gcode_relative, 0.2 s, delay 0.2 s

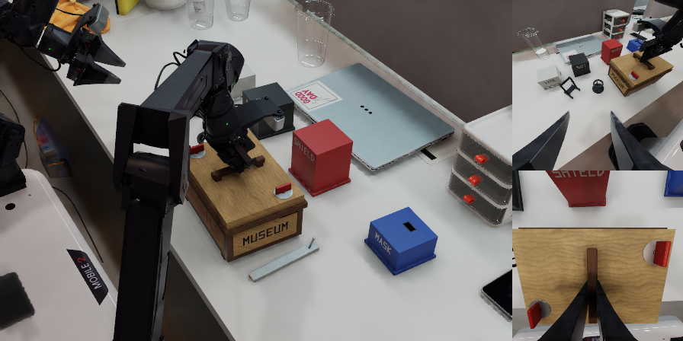R 342 -23 125, 26 -3 -97, -10 -100 0, 12. L 247 268 200, 73 -43 -53, -51 -86 0, 60. Camera -118 -784 890, 41 63 -66, 84 -55 0

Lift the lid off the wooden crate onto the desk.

T1 G91 G1 X-0.4 Y-1.4 Z14.5 A-0.1 B0.6 C0.0 S0.0
T2 G91 G1 X0.0 Y0.0 Z0.0 A0.0 B0.0 C0.0 S60.0
